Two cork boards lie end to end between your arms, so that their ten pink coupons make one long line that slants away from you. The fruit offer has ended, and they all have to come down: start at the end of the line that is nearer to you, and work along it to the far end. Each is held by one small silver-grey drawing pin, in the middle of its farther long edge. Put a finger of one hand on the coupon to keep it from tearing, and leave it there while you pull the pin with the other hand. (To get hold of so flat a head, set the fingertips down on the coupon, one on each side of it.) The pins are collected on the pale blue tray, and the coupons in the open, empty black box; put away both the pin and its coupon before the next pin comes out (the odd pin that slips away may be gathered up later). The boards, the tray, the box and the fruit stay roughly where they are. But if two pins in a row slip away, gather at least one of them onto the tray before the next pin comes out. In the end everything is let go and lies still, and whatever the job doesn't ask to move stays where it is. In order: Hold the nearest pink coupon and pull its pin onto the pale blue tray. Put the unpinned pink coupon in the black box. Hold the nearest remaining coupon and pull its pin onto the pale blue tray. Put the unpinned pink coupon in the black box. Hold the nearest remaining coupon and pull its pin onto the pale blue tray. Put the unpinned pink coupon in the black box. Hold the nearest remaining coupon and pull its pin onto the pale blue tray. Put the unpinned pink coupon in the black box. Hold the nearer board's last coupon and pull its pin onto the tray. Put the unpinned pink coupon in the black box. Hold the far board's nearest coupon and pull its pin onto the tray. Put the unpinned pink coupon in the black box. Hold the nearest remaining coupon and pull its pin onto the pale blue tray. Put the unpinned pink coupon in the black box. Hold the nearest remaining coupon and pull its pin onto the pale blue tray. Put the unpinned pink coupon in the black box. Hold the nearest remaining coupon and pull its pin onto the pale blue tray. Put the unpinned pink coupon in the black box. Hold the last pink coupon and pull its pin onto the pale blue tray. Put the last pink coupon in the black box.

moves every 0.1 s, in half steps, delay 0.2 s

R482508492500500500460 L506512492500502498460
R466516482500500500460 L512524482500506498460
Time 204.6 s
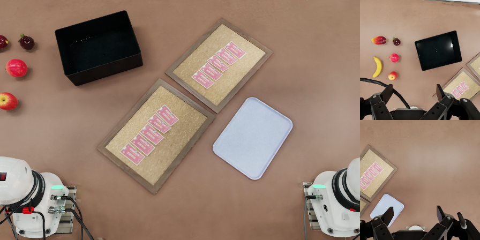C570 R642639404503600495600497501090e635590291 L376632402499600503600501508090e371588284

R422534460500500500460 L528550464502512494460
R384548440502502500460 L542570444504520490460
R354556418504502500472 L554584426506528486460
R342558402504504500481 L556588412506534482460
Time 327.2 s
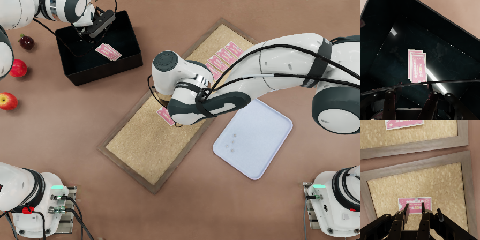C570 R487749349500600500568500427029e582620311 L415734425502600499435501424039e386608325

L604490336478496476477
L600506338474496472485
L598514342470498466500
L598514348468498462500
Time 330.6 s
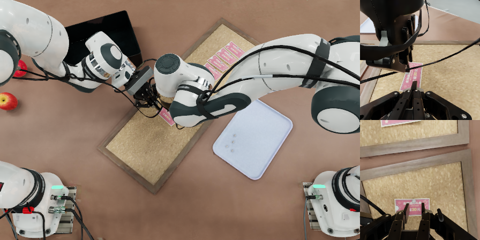C570 R488754347499600499568500427029e581621311 L476754351558566452437499422000e391613328

R498526512 L504514502
R498518512 L504510502
R496516512 L504508500
R496516512 L502508500
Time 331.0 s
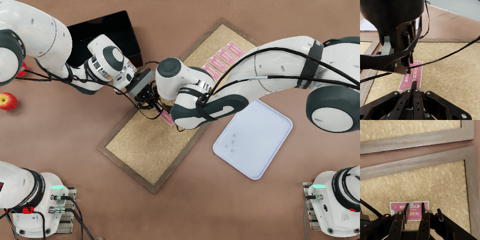C570 R488757347499600498568499427029e580623312 L476756351558565452437499422000e392615330

R496516512 L502508500
R496516512 L502508500
R496516512 L502508500
R496514512 L502508500
R494510510 L502508500e496506506
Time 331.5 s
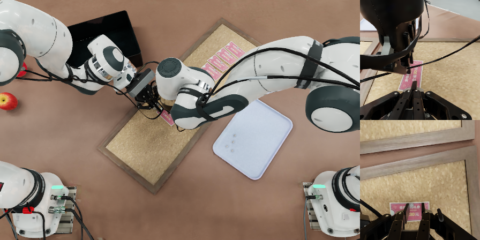C570 R488758347499600498568499427029e580623312 L476756351558565452437499422000e392615330

R494508508 L502508500e496506506
R496508504 L502506500
R498508502 L500506500
R500508500 L500506500
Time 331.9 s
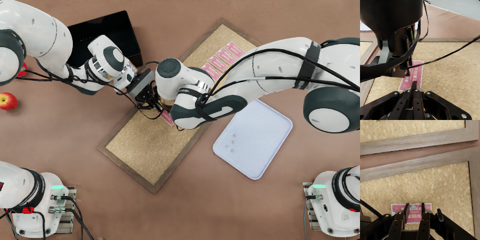C570 R488758348499600500568500427029e580624312 L476756351559565452437499422000e392615330

R502506500500500498471 L498506500
R502504500500500498471 L498506500
R502504500500500498472 L498506500
R504506498498502498488 L498506500
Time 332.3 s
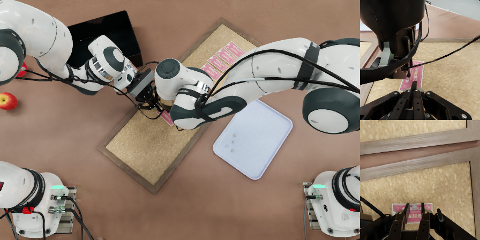C570 R487758348499600500569501427012e579624312 L477756351559565452437499422000e391616331

R506506498498502498491 L496506500
R506506498498502498491 L496506500
R506506498498502498491 L496506500
R506506496 L496506500
R506506498 L496506500
R506506498 L496506500
R506506496 L496506500
R506506496 L496506500
R506506498 L496506500
R506506496 L496506500
R506506496 L496506500
R504498498 L496506500
R504488498 L496506500
R504476498 L496506500
R504464498 L496506500
R510446496 L496506500
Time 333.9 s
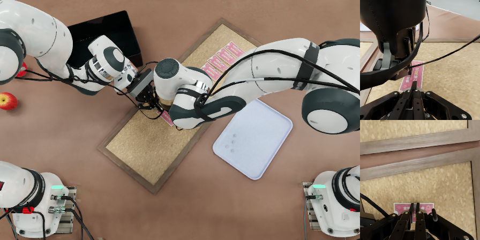C570 R487758349500600500569501428009e579624312 L477756351559565452437500422000e391616331

R516428494 L496506500
R562416480 L494506498
R606406466 L494506498
R656416452 L494506498
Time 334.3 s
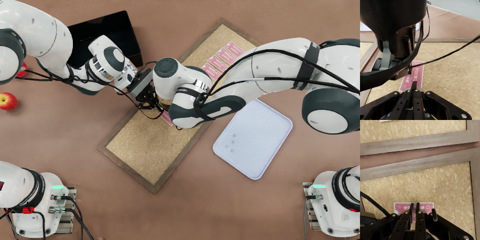C570 R487757349500600501569500428009e580623312 L477756351559565452437500422000e391616331

R690432438 L494506498
R706448426 L494506498
R710458418 L494506498
R708462416 L496498498
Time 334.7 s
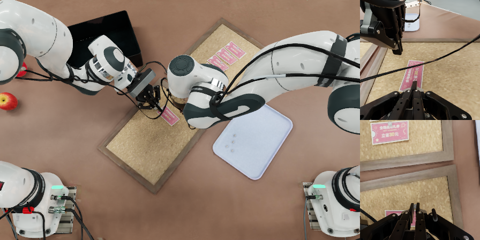C570 R506750346502600501568500427009e590611307 L477756351559565452437500422000e391616331

R706462418 L498490498
R702466422 L498478498e488484490
R698470426 L498466498e486476484
R672490436 L496462498506500508540
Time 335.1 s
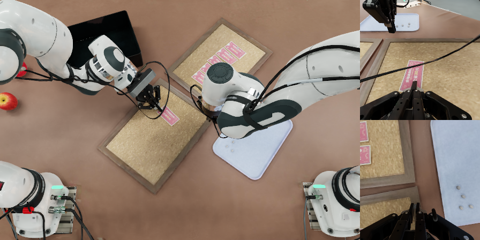C570 R528750338502600499568499427009e601601301 L477756351559565452437500422000e391616331

R648510446 L494462496512502516540
R606518458 L496454492528504534540
R572520470 L500446484540508548540
R546512484 L508446472552510562536
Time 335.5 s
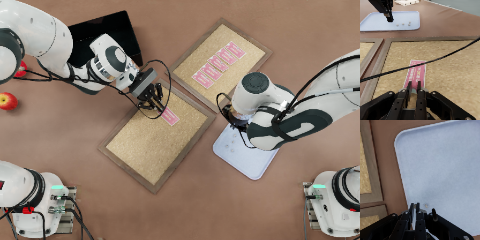C570 R550752331501600499568498427009e610595295 L478756353557569455436502423022e392615329

R532506492 L512446464560512570522
R524504494 L506452466562510568509
R522506494 L502458474560508562500
R522504492 L490464484548504548500
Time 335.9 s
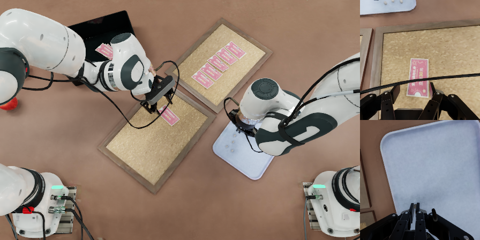C570 R555755329500600499568499427009e610595295 L482754352529592473430501429065e401608317

R520504492 L480470494536502536500
R520502490502500500520 L474472506522498522500
R518502490502500500520 L470470512512496512500
R518500490502502500520 L470470514504494508500
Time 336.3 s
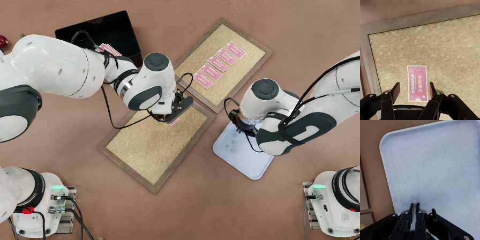C570 R555756329500600499569499428009e609595296 L486753347504600496425501433065e411606304

R516498490502502502510 L472468510502492506500
R516498490 L476468506502494506500
R516498488 L480468502502494506500
R518496488 L482470498500494504500
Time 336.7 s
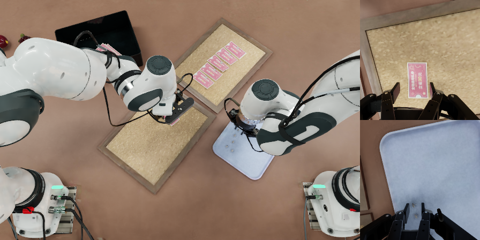C570 R555757330500600500569500428029e609596297 L484754349502600499425501433065e412605302

R514494492 L488474496
R508492496 L490484494
R504490500 L492496492
R502488502 L494504492
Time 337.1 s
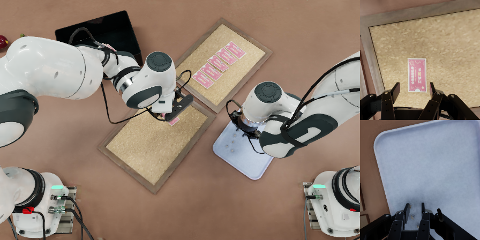C570 R557758328500600499569500427029e609596297 L483749350500600500427500432065e411604301

R502488502 L496508494
R504488502 L500506500
R504492500 L504502502
R504496500 L506502504
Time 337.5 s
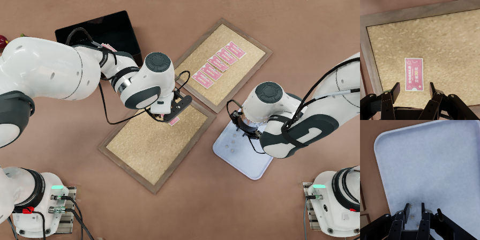C570 R557757328499600500569500427029e610595296 L481749349499600499427499431065e410603300

L506502504
L506502502
L504502502
L504502502
